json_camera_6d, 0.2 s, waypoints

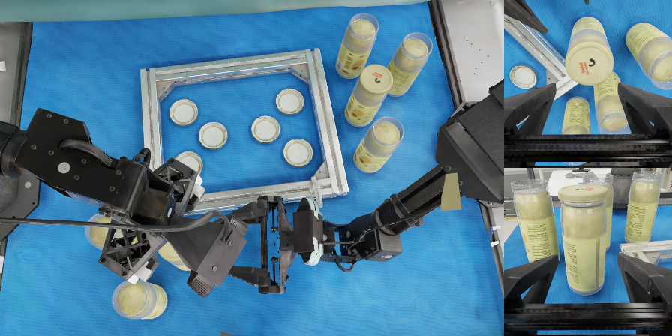R -49 122 698, -100 1 1, -1 -95 32, 62. L -121 88 607, 0 33 94, -51 81 -29, 62. Camera 784, -1 -32 -95
{"right": {"position": [-0.049, 0.122, 0.698], "rotation": [-0.014, -0.322, -0.947, -0.008, -0.947, 0.322], "gripper": 0.062}, "left": {"position": [-0.121, 0.088, 0.607], "rotation": [0.860, 0.481, -0.172, -0.511, 0.811, -0.285], "gripper": 0.062}}

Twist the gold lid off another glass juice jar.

{"right": {"position": [-0.050, 0.123, 0.697], "rotation": [-0.006, -0.324, -0.946, -0.006, -0.946, 0.324], "gripper": 0.063}, "left": {"position": [-0.117, 0.095, 0.606], "rotation": [0.841, 0.511, -0.179, -0.542, 0.796, -0.271], "gripper": 0.063}}
